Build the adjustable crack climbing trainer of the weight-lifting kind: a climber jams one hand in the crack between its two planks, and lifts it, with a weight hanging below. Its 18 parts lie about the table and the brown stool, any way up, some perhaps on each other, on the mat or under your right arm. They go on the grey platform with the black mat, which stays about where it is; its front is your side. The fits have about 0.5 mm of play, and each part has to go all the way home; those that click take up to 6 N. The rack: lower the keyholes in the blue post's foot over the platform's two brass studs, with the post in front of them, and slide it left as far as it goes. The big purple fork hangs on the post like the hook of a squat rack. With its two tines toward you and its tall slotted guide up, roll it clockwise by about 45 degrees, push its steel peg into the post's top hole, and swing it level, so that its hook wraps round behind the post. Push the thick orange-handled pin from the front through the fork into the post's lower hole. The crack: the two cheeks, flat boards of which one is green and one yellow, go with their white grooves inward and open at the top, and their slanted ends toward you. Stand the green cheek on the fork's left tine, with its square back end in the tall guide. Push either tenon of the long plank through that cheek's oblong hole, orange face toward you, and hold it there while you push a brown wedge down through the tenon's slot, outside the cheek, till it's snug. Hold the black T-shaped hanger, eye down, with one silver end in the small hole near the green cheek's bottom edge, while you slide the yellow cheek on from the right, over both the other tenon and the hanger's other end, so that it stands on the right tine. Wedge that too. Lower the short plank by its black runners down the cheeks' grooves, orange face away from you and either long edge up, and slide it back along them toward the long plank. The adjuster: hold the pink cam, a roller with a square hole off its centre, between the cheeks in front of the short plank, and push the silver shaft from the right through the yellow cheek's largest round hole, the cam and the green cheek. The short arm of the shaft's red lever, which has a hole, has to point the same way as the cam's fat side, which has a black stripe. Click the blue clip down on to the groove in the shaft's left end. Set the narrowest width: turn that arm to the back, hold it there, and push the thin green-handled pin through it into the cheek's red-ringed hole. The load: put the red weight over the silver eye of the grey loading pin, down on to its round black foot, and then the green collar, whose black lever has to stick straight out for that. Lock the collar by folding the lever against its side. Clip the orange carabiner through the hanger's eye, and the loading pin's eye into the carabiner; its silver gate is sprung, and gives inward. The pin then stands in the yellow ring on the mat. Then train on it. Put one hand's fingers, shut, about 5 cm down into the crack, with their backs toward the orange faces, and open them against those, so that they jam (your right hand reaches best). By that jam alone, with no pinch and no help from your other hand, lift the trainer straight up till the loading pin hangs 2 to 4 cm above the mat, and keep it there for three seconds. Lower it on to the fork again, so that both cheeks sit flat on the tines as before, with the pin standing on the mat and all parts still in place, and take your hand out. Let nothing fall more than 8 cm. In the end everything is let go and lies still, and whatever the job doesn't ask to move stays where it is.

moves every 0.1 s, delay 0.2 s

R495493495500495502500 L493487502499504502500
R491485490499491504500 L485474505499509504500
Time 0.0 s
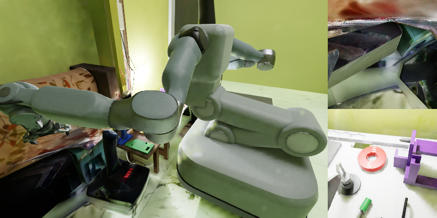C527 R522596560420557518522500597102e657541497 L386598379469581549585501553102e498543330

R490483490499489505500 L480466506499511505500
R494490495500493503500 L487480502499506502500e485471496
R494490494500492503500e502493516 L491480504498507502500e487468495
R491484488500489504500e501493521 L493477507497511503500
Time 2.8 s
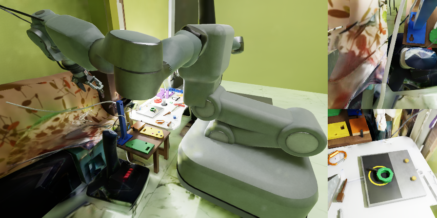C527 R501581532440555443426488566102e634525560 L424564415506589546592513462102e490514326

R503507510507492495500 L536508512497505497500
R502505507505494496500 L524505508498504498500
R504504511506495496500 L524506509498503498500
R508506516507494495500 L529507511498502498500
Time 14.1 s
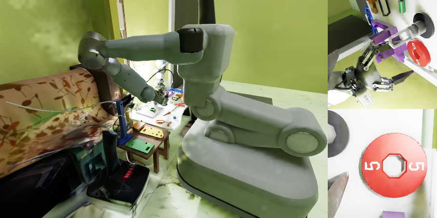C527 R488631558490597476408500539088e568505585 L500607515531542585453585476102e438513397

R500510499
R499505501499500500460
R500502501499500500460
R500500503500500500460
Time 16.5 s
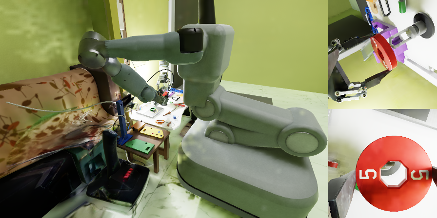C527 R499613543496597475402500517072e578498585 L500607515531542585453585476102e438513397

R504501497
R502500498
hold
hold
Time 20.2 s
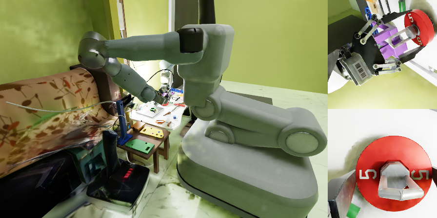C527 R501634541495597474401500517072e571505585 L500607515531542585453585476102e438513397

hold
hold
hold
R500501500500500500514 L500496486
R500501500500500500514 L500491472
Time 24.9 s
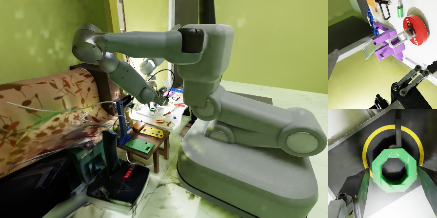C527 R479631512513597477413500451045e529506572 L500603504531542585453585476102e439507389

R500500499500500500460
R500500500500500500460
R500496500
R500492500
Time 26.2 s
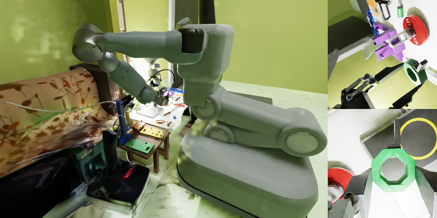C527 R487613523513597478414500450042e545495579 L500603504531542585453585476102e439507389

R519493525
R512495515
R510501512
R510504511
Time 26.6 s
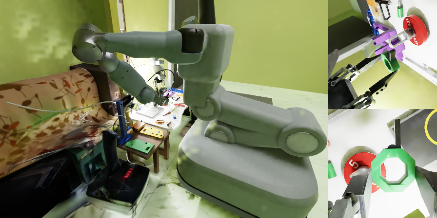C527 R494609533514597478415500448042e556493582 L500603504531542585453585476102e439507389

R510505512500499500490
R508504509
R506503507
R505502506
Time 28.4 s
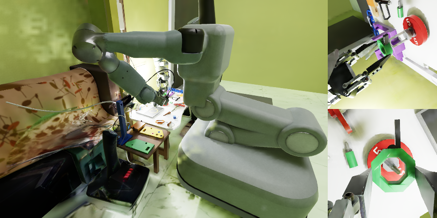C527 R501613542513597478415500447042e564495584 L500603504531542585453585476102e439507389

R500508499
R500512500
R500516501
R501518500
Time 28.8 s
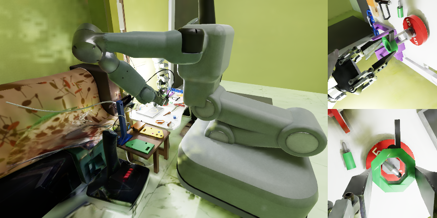C527 R501617542513597478415500447042e562496584 L500603504531542585453585476102e439507389

R501517500
R501511500
R500507500
R499506500
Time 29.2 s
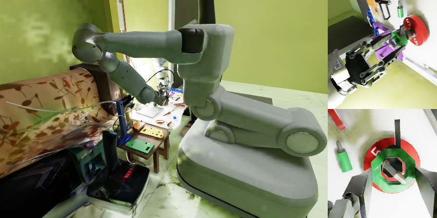C527 R501623542513597478415500447042e560499584 L500603504531542585453585476102e439507389

R500507500
R500507500
R500507500
R500507500
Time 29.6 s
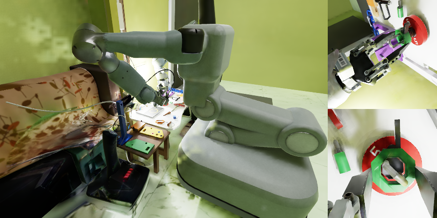C527 R501626542514597478415500447042e559500583 L500603504531542585453585476102e439507389

R500507500
R500507500
R500504500
R500504500
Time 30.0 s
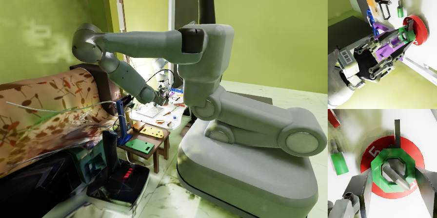C527 R501628542514597478415500447042e558501583 L500603504531542585453585476102e439507389

R500506500
R500504500
hold
hold
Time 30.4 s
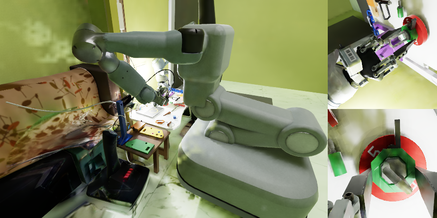C527 R501630542514597478415500447042e557502583 L500603504531542585453585476102e439507389

hold
hold
L493496487499500500460
L486491475499499499460
L482489469499498499460
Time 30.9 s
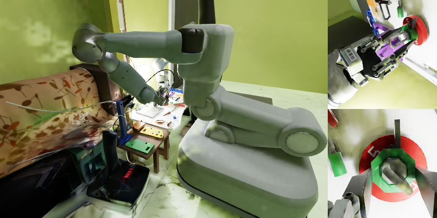C527 R501630542514597478415500447042e557502583 L500603503531542585453585476097e440506387

L490493480499499499460
L490493480499499499460
L488491474499499499460
L482490469498497499466
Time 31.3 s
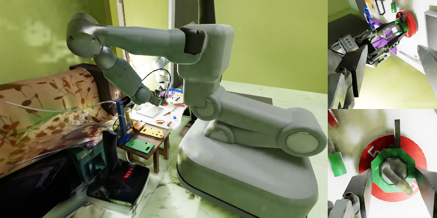C527 R501630542514597478415500447042e557502583 L494600493531543585454585474042e444500375

L489493481499498499480
L488494481499498498494
L485495474497498497500
L478494470497496498500
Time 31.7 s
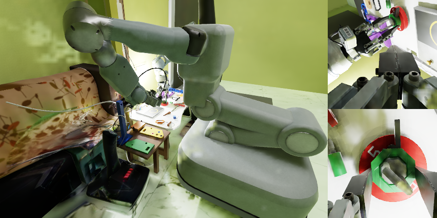C527 R501630542514597478415500447042e557502583 L489597484529544585457585471000e451495362

L485496482498497499500
L490506498495493495500
L493514506491489491500
L503517516492491492500
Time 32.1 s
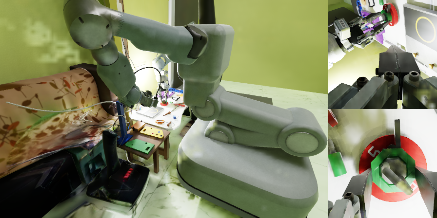C527 R501630542514597478415500447042e557502583 L483596475527547584462585465000e457492353

L511517526495494495500
L517518530496496495500
L513511518497498496500
L511510518498499498500
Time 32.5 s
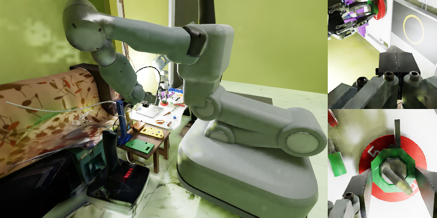C527 R501630542514597478415500447042e557502583 L483603483520553583476584452000e451494362

L510514525498498498500
L516516530498498497500
L510511519
L510511519499499499500
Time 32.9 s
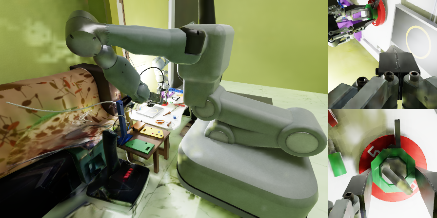C527 R501630542514597478415500447042e557502583 L487608492520555581481584449000e444500375

L509516525498498499500
L514517531
L509511520
L508511519499499499500
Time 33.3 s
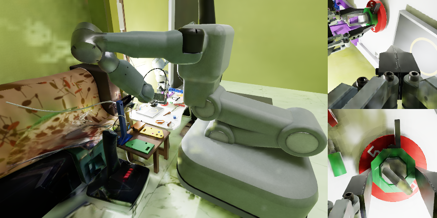C527 R501630542514597478415500447042e557502583 L491613502519556581483583447000e440507387

L509516525
L513516529499499499500
L507512520e499509530
L506509517e500504528
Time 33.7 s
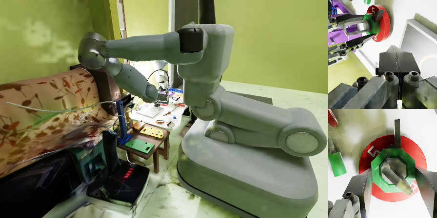C527 R501630542514597478415500447042e557502583 L495618511518557580485582445000e438514398

L505509515500500500500
L505509514499499499500
L504507512
L504505510e501499522
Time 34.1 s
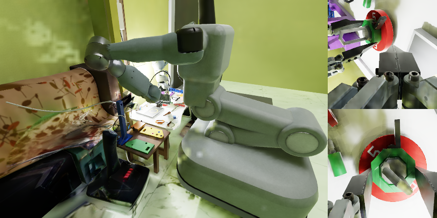C527 R501630542514597478415500447042e557502583 L498622518518557580486582444000e438518409

L503505508e501496522
L502504507
L500504506
L502504506
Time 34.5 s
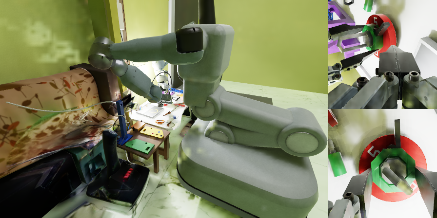C527 R501630542514597478415500447042e557502583 L500624522518557580487582444000e438518416

L503504506e502498516
L502503504e502495516
L500501502
L498501500
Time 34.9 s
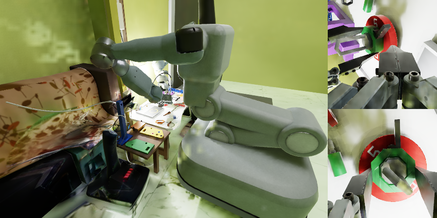C527 R501630542514597478415500447042e557502583 L501625524518557580487582444000e439519419

hold
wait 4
L501505508
L503510515
L504513519
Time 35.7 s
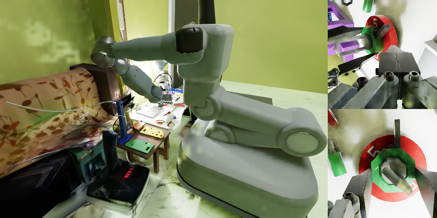C527 R501630542514597478415500447042e557502583 L500626525518558580487582444000e439518422

L504514518499500499500
L505509513
L508503508
L509501504e503501510
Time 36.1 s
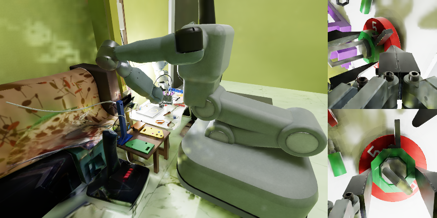C527 R501630542514597478415500447042e557502583 L502630531518558580487582444000e441522427

L509500502e503500510
L507500502
L507500502
L508500503
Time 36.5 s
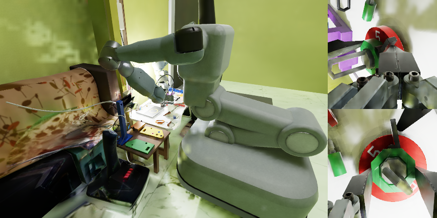C527 R501630542514597478415500447042e557502583 L504630533518558579487581443000e442523431

L508500503
L507500504
L506500504
L506500505
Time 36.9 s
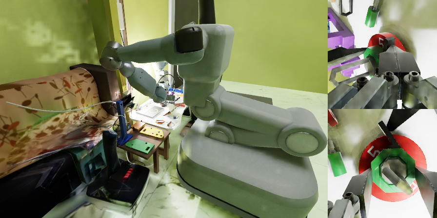C527 R501630542514597478415500447042e557502583 L506630535518558579487582444000e443524433

L506501505
L505501506
L504501506
L503500506
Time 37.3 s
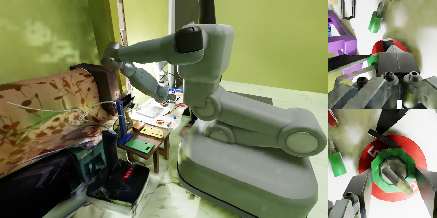C527 R501630542514597478415500447042e557502583 L508630537518558579487582444000e443525435

L502500506
L501500507
L501500507
L502500502
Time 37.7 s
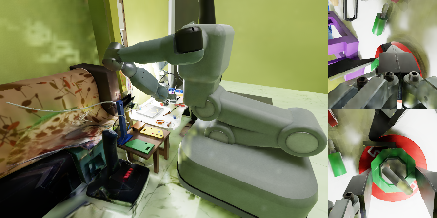C527 R501630542514597478415500447042e557502583 L509630539518558579487581443000e444525436

L502499498
L503499496
L504500494
L502496488
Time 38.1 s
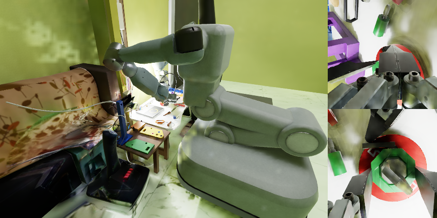C527 R501630542514597478415500447042e557502583 L509630539518558579487581443000e444525437

L499490483
L497487482
L498486482
L500492488
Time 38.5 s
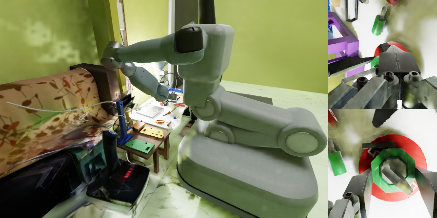C527 R501630542514597478415500447042e557502583 L509628535518558579487581443000e443523434

L501497495
hold
hold
hold
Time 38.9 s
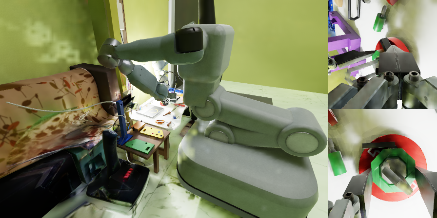C527 R501630542514597478415500447042e557502583 L509626531518558579487581443000e441520430

hold
R500501500500501500515 L496493487498502502539
R500501500500501500515 L492487474495505505539
R501500500500500500513 L489484469494506507532
L495488479496504505513
R499495501 L493490478496503504500e497479484
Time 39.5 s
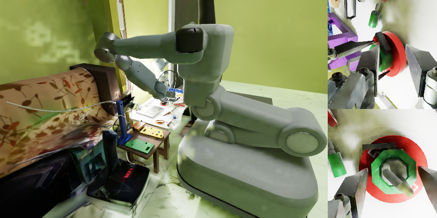C527 R501630542514597478415500447053e557502583 L506622525518562576481578441031e440513428

R498492503 L488488473494504505500e497473478
R497490504 L483485470493504506500
R497492503 L491488481496503505500
R497490503 L489490480496503504500
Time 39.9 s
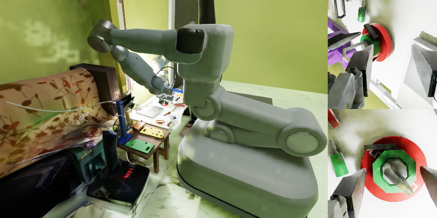C527 R501629542514597478415500447055e557501583 L502618514517569570472572436038e439501422

R497487503 L485489474494503505500
R496484504 L479486472494502506500
R496488503 L489490481496502504500e504479483
R497486502500505500485 L487490481496502504500e505480482
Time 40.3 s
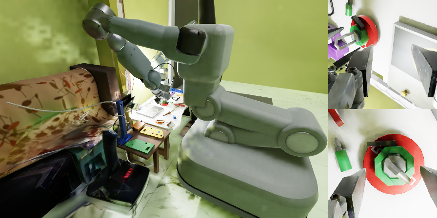C527 R501625543514597478415501447055e559500583 L496613505515575564465565433038e440489416

R499481502500510500485 L484488476495502505500
R498477503500511501489 L479485473494502506500
R499484502500507501500 L487490481495501504500
R498487501500507501500 L485490482496500504500
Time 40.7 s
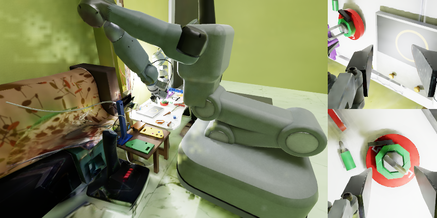C527 R500619543513596477410501455042e562497584 L490609496512580559459558430038e443478408

R499487501500510501500 L483488476495501504500
R499485502500511501500 L479485473494501505500
R500489502500507500500 L485490482496500504500
R499491502500507501500 L486489482496500504500e512485480
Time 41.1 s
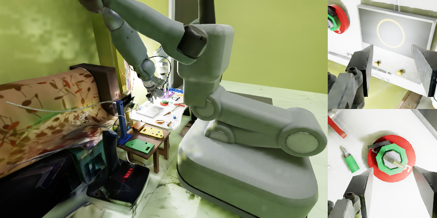C527 R501614544509596475405500468041e568496584 L483604487508584553455550426038e448468401

R499491502500510501500 L484487476494500504500e516481474
R499491501500511501500 L480483474494500505500
R498493501501507501500 L486489483496500503500
R499494501500507501500 L487488482497500503500
